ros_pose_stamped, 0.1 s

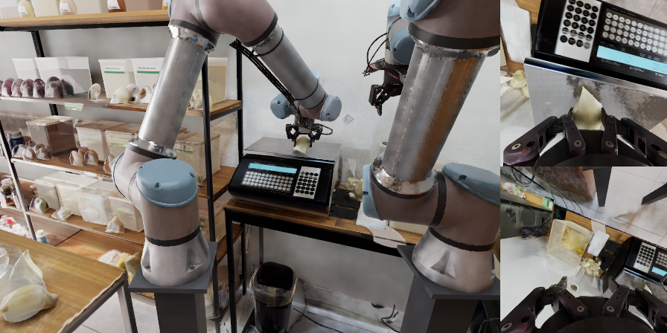R 406 -307 398, 36 -22 -91, 2 97 -23, 88. L 618 -59 223, 47 -7 -88, 13 99 0, 57. Camera -543 124 578, 93 3 -37, 3 -100 0
right_pose: {position: {x: 0.4063, y: -0.3067, z: 0.3982}, orientation: {x: -0.012, y: 0.976, z: -0.117, w: 0.184}}
right_gripper: {position: 0.0876}
left_pose: {position: {x: 0.6181, y: -0.0592, z: 0.2226}, orientation: {x: 0.064, y: 0.968, z: -0.018, w: 0.242}}
left_gripper: {position: 0.0567}

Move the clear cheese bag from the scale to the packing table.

right_pose: {position: {x: 0.4063, y: -0.3066, z: 0.3981}, orientation: {x: -0.012, y: 0.976, z: -0.117, w: 0.183}}
right_gripper: {position: 0.0875}
left_pose: {position: {x: 0.5797, y: -0.0294, z: 0.2807}, orientation: {x: 0.012, y: 0.970, z: -0.005, w: 0.242}}
left_gripper: {position: 0.0167}
